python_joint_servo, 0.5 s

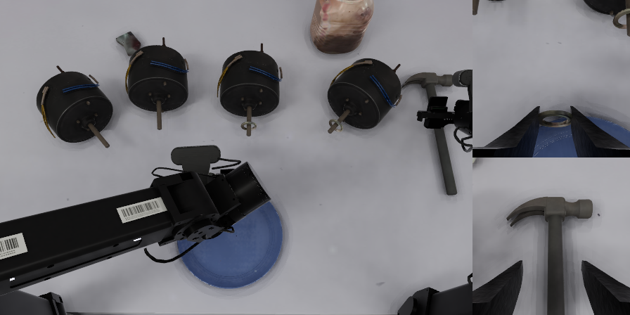R joints -24 93 54 -6 -15 -14, 412 -427 59, 73 -2 -68, -4 -100 0, 54. L joints -61 95 64 -42 -35 -60, 252 45 67, 62 5 -78, 8 -100 0, 31. Camera -3 -8 701, 43 1 -90, 0 -100 -1
right.servo_j([-0.411, 1.627, 0.946, -0.101, -0.256, -0.250])
right.gripper.move(0.054)
left.servo_j([-1.071, 1.664, 1.124, -0.725, -0.610, -1.053])
left.gripper.move(0.031)

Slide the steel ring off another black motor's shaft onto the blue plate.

right.gripper.move(0.055)
left.servo_j([-1.229, 1.859, 1.320, -0.946, -0.416, -1.312])
left.gripper.move(0.016)
